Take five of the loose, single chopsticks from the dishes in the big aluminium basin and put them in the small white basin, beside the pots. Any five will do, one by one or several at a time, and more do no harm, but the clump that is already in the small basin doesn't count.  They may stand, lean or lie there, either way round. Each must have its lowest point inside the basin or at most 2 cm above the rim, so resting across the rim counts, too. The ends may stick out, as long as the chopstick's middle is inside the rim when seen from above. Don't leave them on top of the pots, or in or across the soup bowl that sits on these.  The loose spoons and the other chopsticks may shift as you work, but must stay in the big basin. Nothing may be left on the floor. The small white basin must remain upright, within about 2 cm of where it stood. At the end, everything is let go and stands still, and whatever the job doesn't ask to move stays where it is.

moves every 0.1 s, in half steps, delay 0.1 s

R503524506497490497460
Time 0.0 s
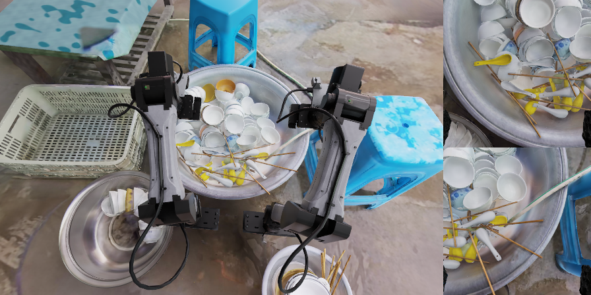C564 R568637344505588548600498493094 L469637352505588548600499492094

R504550513494478494460
R506572520491468492460
R506572528496460490473
R505566535500454492484
R503568540500452492500
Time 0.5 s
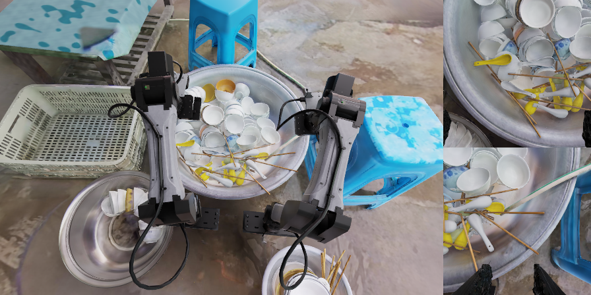C564 R569649345502592540600495506030 L469637352505588548600499492094

R503572540500450492500
R503574540497448492500
R502574538497446492500
R502574538497444492500
R501576534497444492500
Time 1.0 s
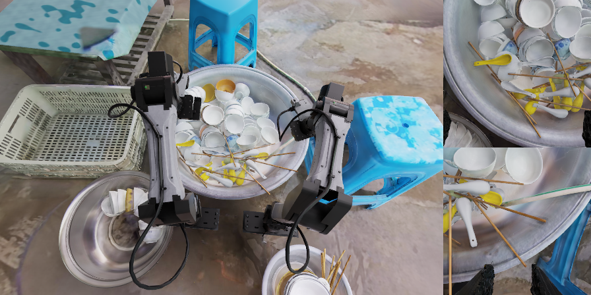C564 R570664349498594533595491531028 L469637352505588548600499492094

R502576533496444490500
R502574530494444492500
R500572528494444492500
R500572523494444492500
R499572518491444492500
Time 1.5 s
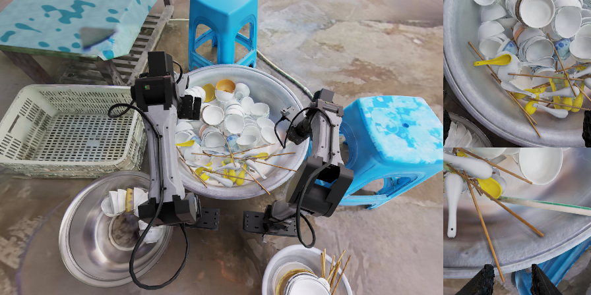C564 R572681354494597524577490563028 L469637352505588548600499492094

R500570517491444492500
R502570516490444490500
R500568511489444489500
R497566509487444487500
R497564506484444488500
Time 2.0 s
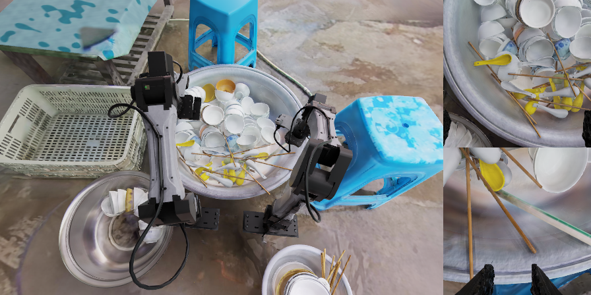C564 R573692357492598517556491582028 L469637352505588548600499492094

R497564503484444488500
R499560501484444488500
R499554504484444488500
R500550503484444488500
R500544503484446488500
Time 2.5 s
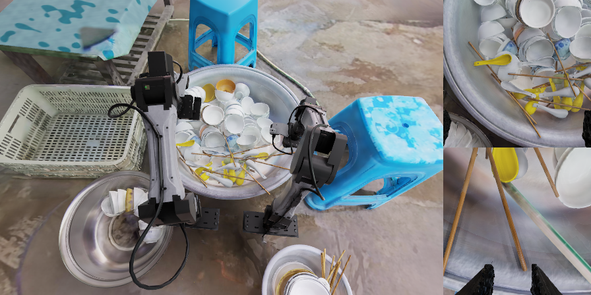C564 R573706358496600505524496597028 L469637352505588548600499492094

R500526506490458490500
R502520507496470493500
R500518506496480496500
R499522504497486497500
R497526500493490499500
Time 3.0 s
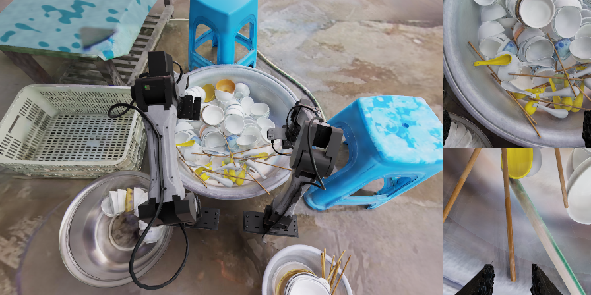C564 R573711359500600501504499600028 L469637352505588548600499492094

R494526497493492499500
R493528493492492500500
R491528492493492499500
R491524489492494500500
R491520486492494500500
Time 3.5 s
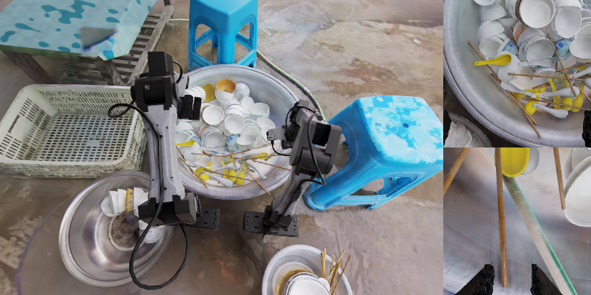C564 R574714361501600502501498600028 L469637352505588548600499492094

R490518485490494502500
R490516482490496502500
R490516482490496502500
R490516482490496502500
R490514482490496502500
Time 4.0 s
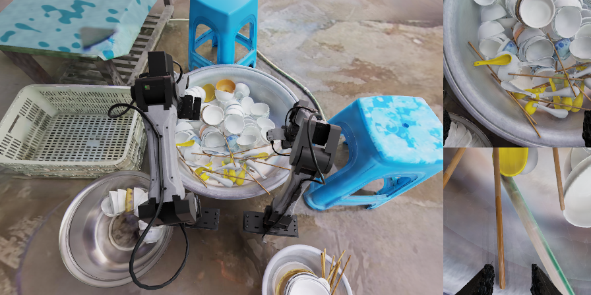C564 R574715361502600502500498600028 L469637352505588548600499492094

R491510486493498502500
R494504489
R497500492
R498500493
R498498493
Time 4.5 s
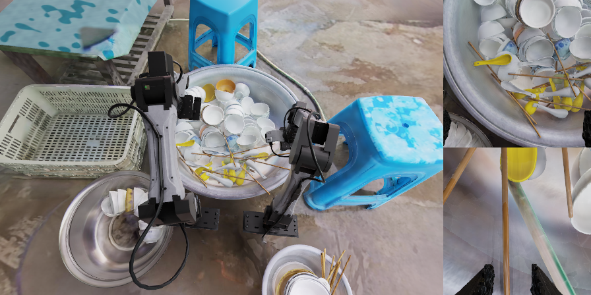C564 R573717360501600500499500600028 L469637352505588548600499492094

R498498493
R498500493
R499500496
R500498497
hold
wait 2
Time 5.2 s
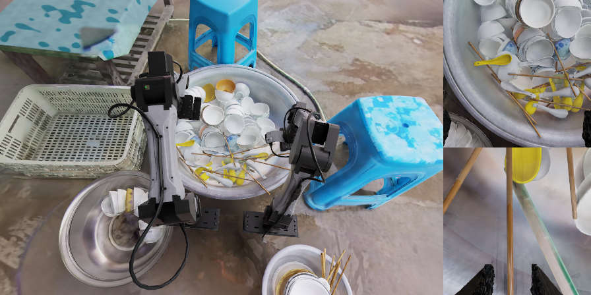C564 R572717359501600499499501600028 L469637352505588548600499492094

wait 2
R506524497
R508548491501500501500
R510568493
R511570505504498501500
R514558520508498500500
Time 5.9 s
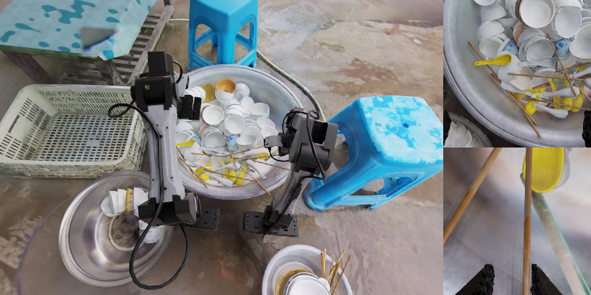C564 R571723355500600494498506600028 L469637352505588548600499492094

R515534525513500498500
R512528525513500498500
R509528522511500500500
R509530520511500500500
R507530515508500500500
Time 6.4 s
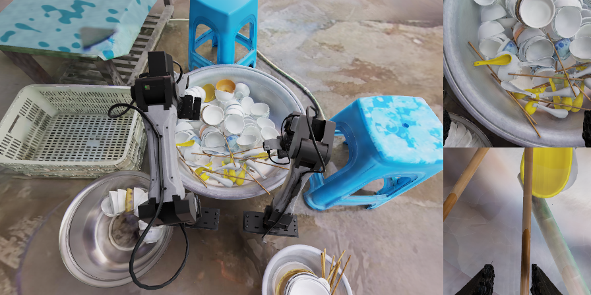C564 R572730355500600494498505600028 L469637352505588548600499492094

R507526515508500500500
R509524520508500500500
R507526518508500500500
R507524515508502500500
R507518515508502500500
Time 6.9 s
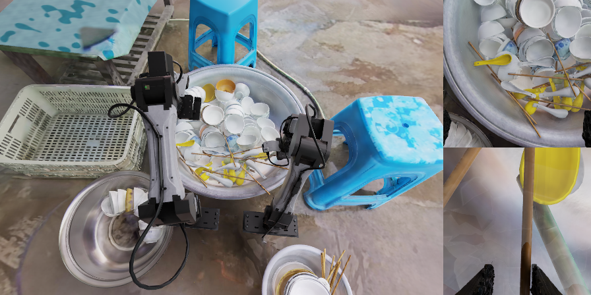C564 R572734356500600494497506600028 L469637352505588548600499492094

R507510515508502500500
R507508515508502500500
R506508514508502500500
R506506514507502501500
R506506511507502501500
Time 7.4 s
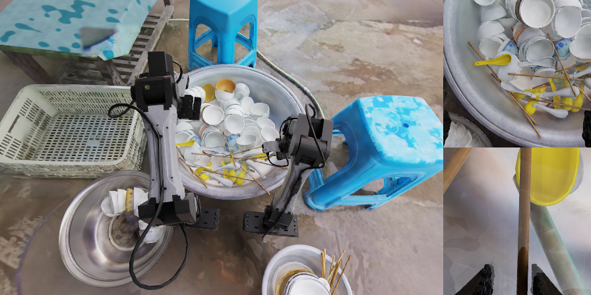C564 R572735356500600496497504600028 L469637352505588548600499492094

R503504508
R499502507
R496500504
R494500503
R494500500
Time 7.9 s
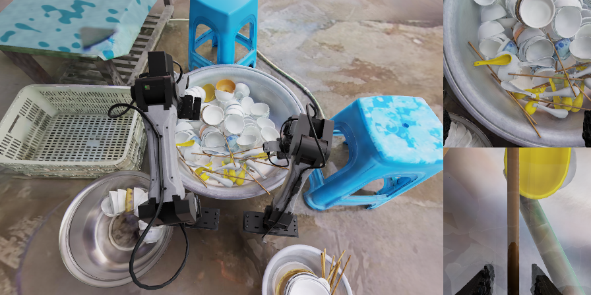C564 R574736357501600499498501600028 L469637352505588548600499492094

hold
hold
hold
hold
R500500497497500500472
